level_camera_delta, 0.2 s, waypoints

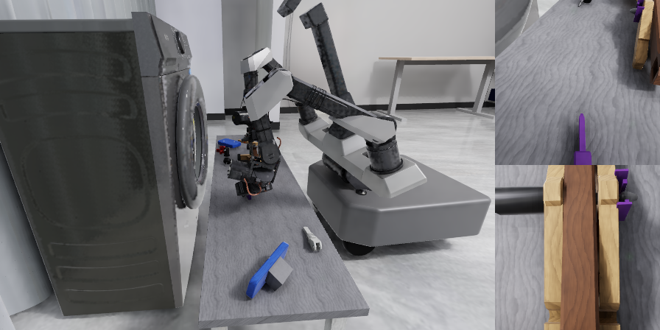R 33 419 1156, 4 99 -15, -100 3 -6, 19. L 2 452 843, -22 71 67, 95 -1 33, 28. Camera 770, 0 37 93, 100 1 0

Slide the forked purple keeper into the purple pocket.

R498499500500500499481 L500503501499500500500
